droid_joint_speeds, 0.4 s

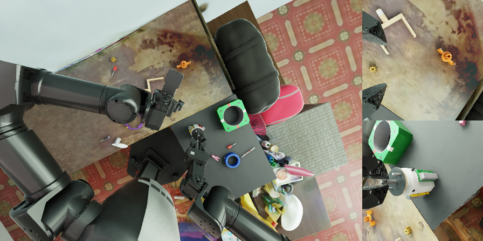R joints 70 -150 -63 -135 36 3 66, 364 19 140, 47 20 -86, -40 92 0, 9. L joints -118 64 -123 -127 162 7 71, 412 228 144, 27 8 -96, 26 -96 0, 72. Camera 416 173 819, -8 -7 -99, 66 -75 0

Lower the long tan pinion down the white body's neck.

[0.05, -0.02, 0.04, 0.01, 0.06, 0.03, -0.01, 1.00, 0.00, 0.00, 0.00, 0.00, 0.00, 0.00, 0.00, 0.23]
